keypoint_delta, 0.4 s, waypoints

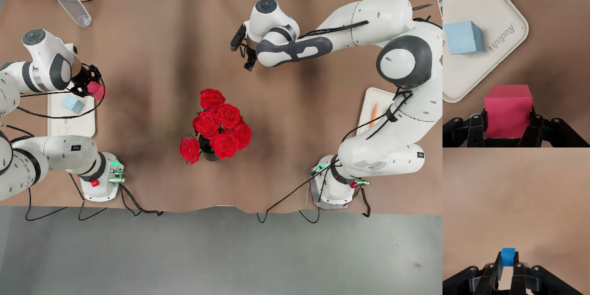R 140 1014 621, -2 100 -2, 47 2 88, 19. L -550 978 488, 1 100 1, 55 -2 84, 57. Camera 1122, 0 97 23, 100 0 0

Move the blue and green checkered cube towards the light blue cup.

R360525504524502517489500488 L430496474474500465521498530
